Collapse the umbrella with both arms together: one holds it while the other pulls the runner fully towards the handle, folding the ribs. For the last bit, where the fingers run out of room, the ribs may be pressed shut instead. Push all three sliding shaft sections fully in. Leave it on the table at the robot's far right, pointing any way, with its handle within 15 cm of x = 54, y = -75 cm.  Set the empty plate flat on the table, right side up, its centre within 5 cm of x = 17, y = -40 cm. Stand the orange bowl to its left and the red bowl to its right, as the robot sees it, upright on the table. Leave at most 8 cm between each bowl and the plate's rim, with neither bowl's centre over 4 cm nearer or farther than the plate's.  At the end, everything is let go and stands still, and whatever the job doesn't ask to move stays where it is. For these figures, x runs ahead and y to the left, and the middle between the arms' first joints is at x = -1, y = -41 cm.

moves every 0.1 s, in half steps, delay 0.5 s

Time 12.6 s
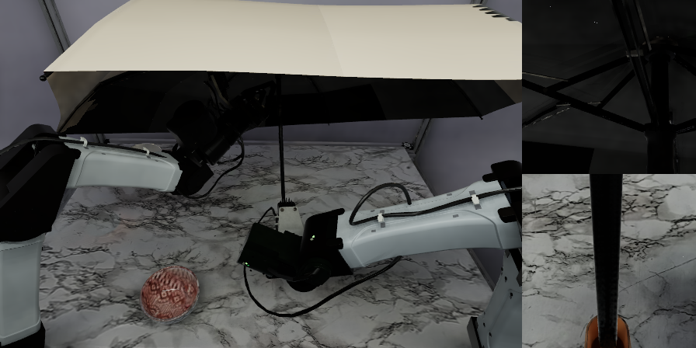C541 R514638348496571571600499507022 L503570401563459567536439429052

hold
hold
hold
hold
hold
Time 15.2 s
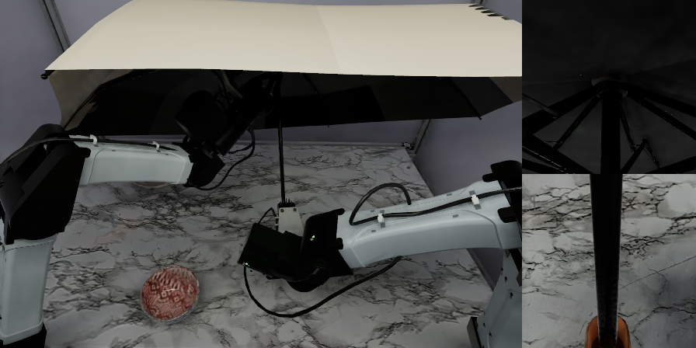C541 R514638348496571570600498507022 L507562402560452564534443425036

L504502497500500500484
L504502497500500500484
L504502497
L504502497
L504502497
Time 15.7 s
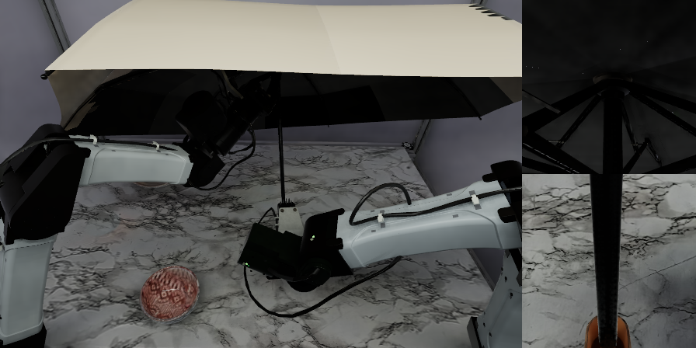C541 R514638348496571570600498507022 L507562402560453564535444425017

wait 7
R498494502501498496490 L502500498
R499490506502494491490 L502498498
R500474510506494491490 L502496498
R501458514511494492490 L504494499
R502432520519494492490 L506490499496502501490
R503408526529494492490 L510490500492504502490
R504376532542494494490 L514490499486506501490
R506346538552494496490 L518494500480508502490
R506314542563496498490 L521500502472508504490
R505288546573496499490 L523510502464510503490
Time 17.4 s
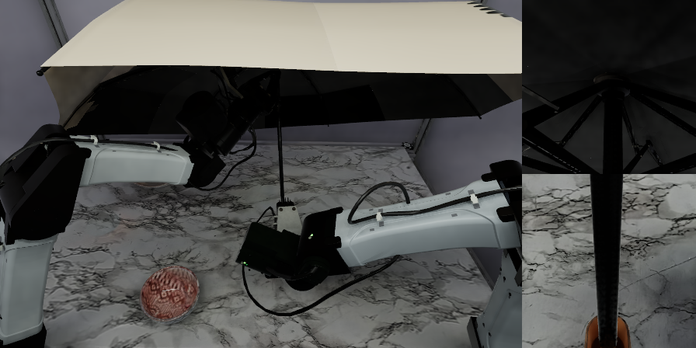C541 R514638348496571570600498507022 L507562402558452565536443426017

R503272546580498500490 L525516503458512504490
R507268545584500499490 L528526507452514504490
R504268550586502499490 L534534505446516505490
R504270550586502499490 L540544504442518504490
R504276552584502499490 L545552501438520504490
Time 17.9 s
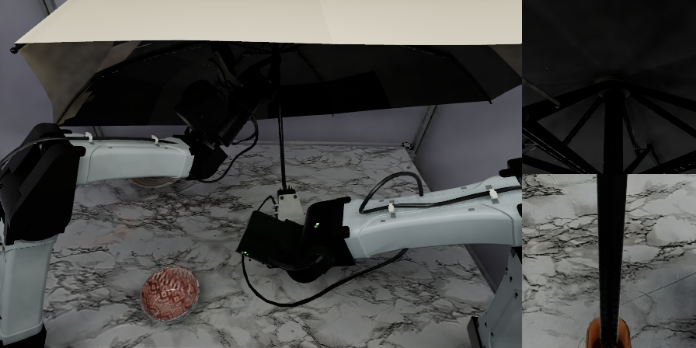C541 R514628350497565576600495508022 L507553402555448565534443425017

R507292554578504501490 L550554496438522504490
R507318554569502498490 L549556492438524504490
R501336557563498499490 L545554491440522504490
R497352564561494498490 L539554490442520506490
R494362571561490498490 L534548489444518503490
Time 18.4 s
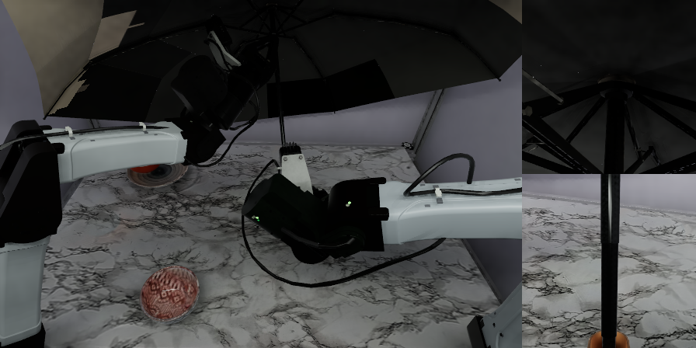C541 R514599358493535594599493510022 L505546403552453572533434433017

R490380573561486498490 L528548488446516505490
R486394574562484496490 L521546492447514502490
R487410566562484494490 L516542489449512498490
R488416560564484493490 L516534487452512495490
R487426546562484492490 L515526483458512494490
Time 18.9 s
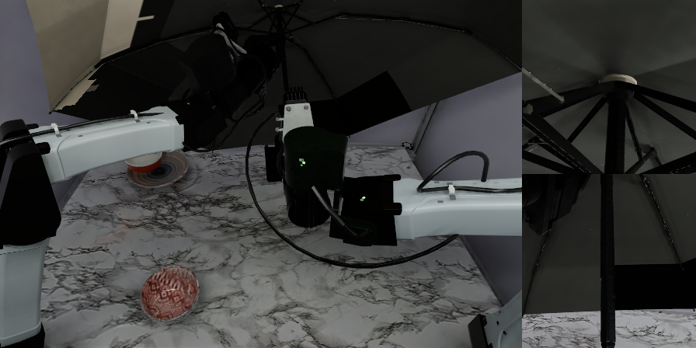C541 R514572367497499600600491503022 L509546404554468578528419448017

R488432533559482490490 L514516479462512491490
R487442515555484489490 L512508477467510490490
R487448505549484490490 L510504478471510489490
R485456497543484489506 L509500476478510490490
R487460495534486489500 L510500478480510490490
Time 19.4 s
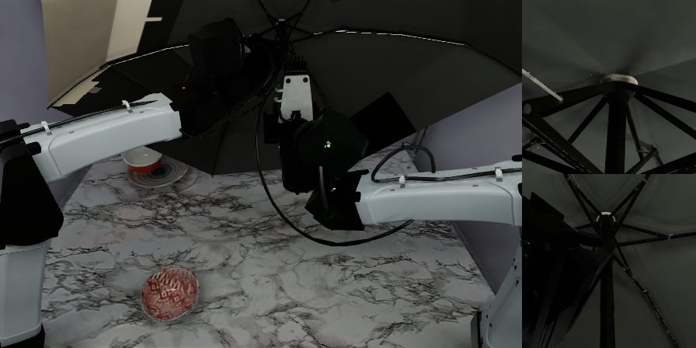C541 R513561380496471596600494502022 L510551405556487582529411466017

R488462492529486490500 L512498477484510491490
R488466492525488491500 L512496479488510492490
R489470494521488492500 L512496479490510492490
R489472496519488492500 L513498481493510493490
R489474494517488493500 L513496481493510495490
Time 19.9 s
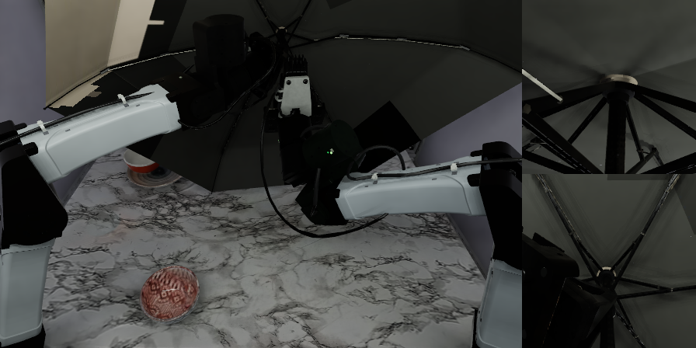C541 R513557384494454588600493503022 L511553405556496583529407477017

R486476491515486495500 L511496484495510497490
R486480493514488497500 L511498484498510498490
R488484492510488498500 L513502485498510500490
R488486492508490498500 L513504485498510500490
R488488492506490501500 L513504485498510502490
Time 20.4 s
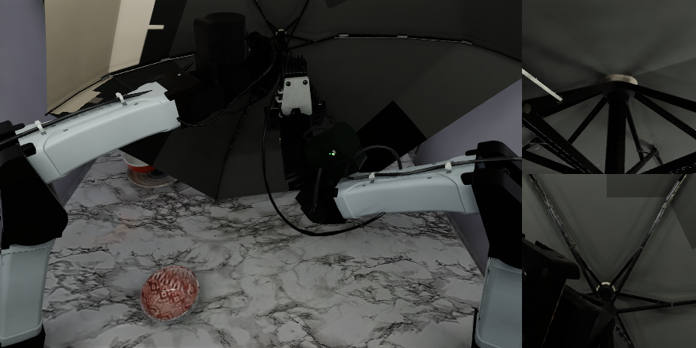C541 R513555385493449586599490503022 L511553405555498583525405481017

R488488492506490501500 L513504485498510502490
R488490492506490501500 L513504485498510502490
R488490492506490501500 L513504485499510504490
R488490492504490501500 L513504485499510504490
R488490492504490501500 L513504485499510504490
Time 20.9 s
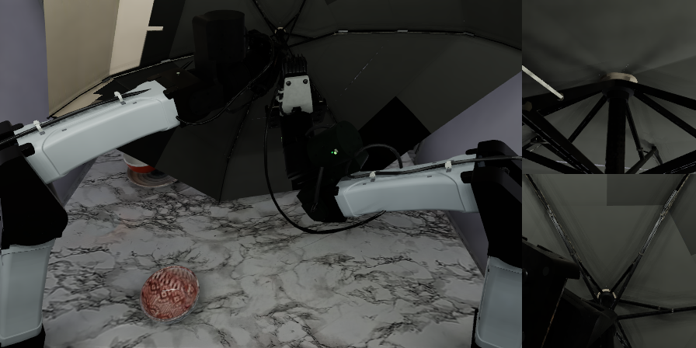C541 R513554385490446584599488504022 L510552405555498583523404482017

R488492492504492501500 L513504485499510504490
R490492492504492501500 L513504485501510504490
R490492492504492501500 L513506485501510504490
R490492492504492501500 L513506485501510504490
R491492494502492502500 L513506485499510504490
R490494492502492502500 L513506485499510504490
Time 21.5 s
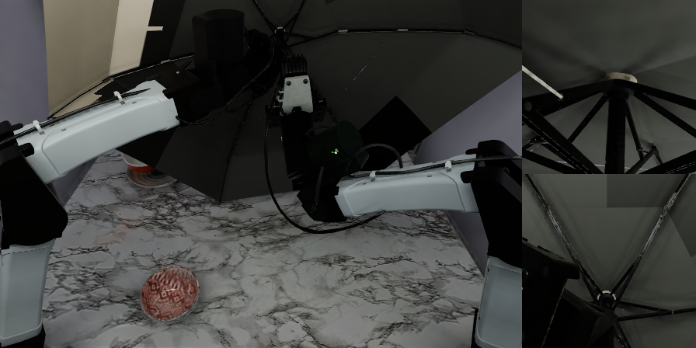C541 R513554385490446583599488504022 L510552405555498583523404482017

R491494494502492502500 L513508485499510504490
R491494494502492502500 L513506485499510504490
R491494494502492502500 L513506485499510504490
R490494492502492502500 L513506485499510504490
R490494492502494502500 L513508485499510504490
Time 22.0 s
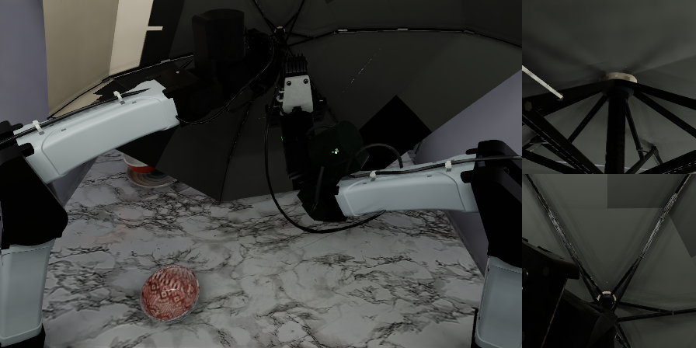C541 R513554385490445583599487504022 L510552405555498583523404482017

R490494492502494502500 L513508485499510504490
R491494494502494502500 L513508485499510504490
R494492501500496500490 L506510478499510504504
R498492513500500500490 L498512472498508502500
R498490519 L500518457499514504500
R499488525 L501524445497522507490
R507488525 L512526438496532511490
R516490527496508503490 L526530436493540514504
R524494530495512503490 L538536435491548518500
R529498533493514504490 L544540434492556520490
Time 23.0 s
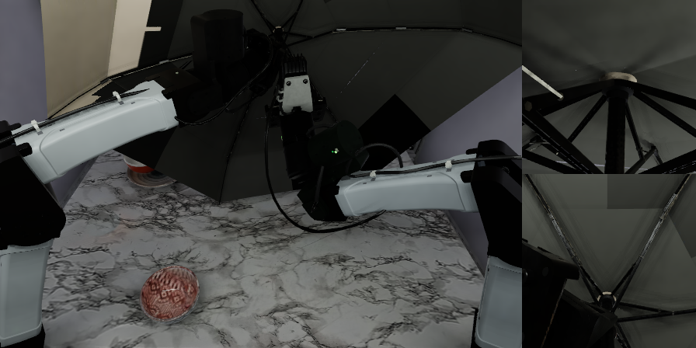C541 R512553385488445582599487506022 L509552404554497584522404482017

R527502531493514504490 L544544434490558522490
R524504530493514504490 L540546435491558524490
R522506528492512502490 L536546438491556524504
R520506527492512502490 L532546438493554524500
R519508523492512502490 L531544443492546522490
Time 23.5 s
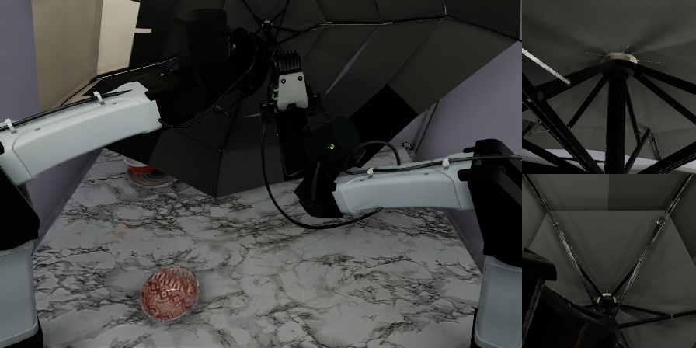C541 R509551385483442580598486511022 L505550401557495582520404481017

R517506521492512502490 L530542445494540520490
R517506521492512500490 L529542449493534518504
R516506519492512500490 L527540450493534518500
R517508513492512500490 L531534459493534518500
R517510505492512500490 L533530471493534518490
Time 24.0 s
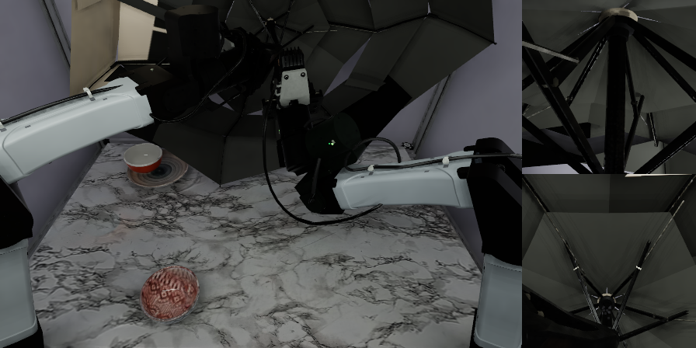C541 R510551387484442580599487510022 L507551398569499573520404479017

R517510505492512500490 L533528471495532517490
R518512507492512500490 L531528473495530515504
R513514505491512498490 L529530474496528513500
R513512505491512498490 L527530472496528513500
R511514506491512496490 L525530472496528511490
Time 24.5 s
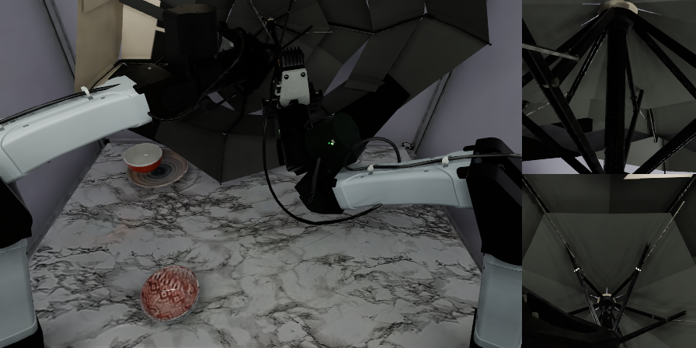C541 R510551387485442580599488510022 L507551398571500571521404480017

R511512506491512496490 L525530472496526511490
R511512506493510495490 L525530472498526511504
R511512506493510497490 L525528474498526511500
R511512506493510497490 L525528474498526511500
R511512506493510497490 L525528474498526511490
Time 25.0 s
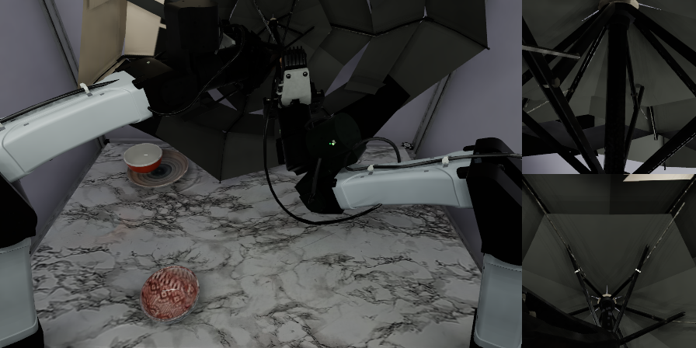C541 R511550387486442580599489509022 L508551398572503569522405480017

R511512506493510497490 L525528474498526511490
R511512506493510497490 L525528474498526511504
R511512506493510497490 L525528474498526511500
R511512506493510497490 L525528474498526511500
R500500500500500500490 L500500500500500500490
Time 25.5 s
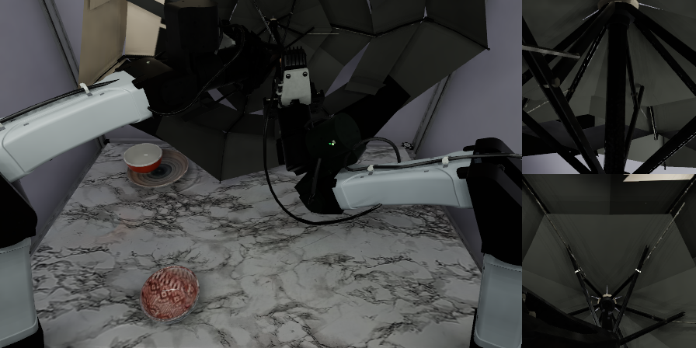C541 R511551387486442580599489509022 L508551398572503569522405480017

hold
L500500500500500500504
hold
R499496506 L500506490498506502500
R498492511 L500510480499512506490
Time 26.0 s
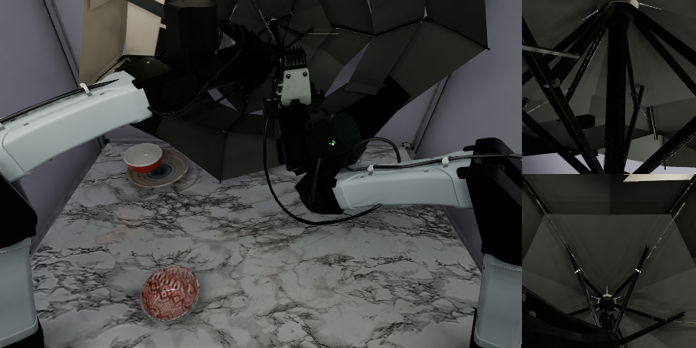C541 R511551387486442580599489509022 L508551398573503569522405480017

R497490515 L498516470498520511490
R498488519 L498520462496528513504
R500490518 L500524459495536517500
R504496518 L507528456494542522500
R507498517 L511530453494542522490
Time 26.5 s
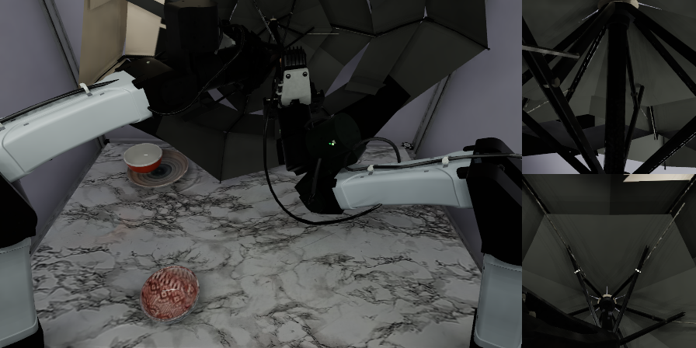C541 R511551387486442580599489509022 L508551398573503569522405480017

R509496514 L513524453496540519490
R513496514 L515524452497538517504
R513496516 L515524454497536517500
R516498507 L518516466501524514500
R516500499 L518510476504512511490
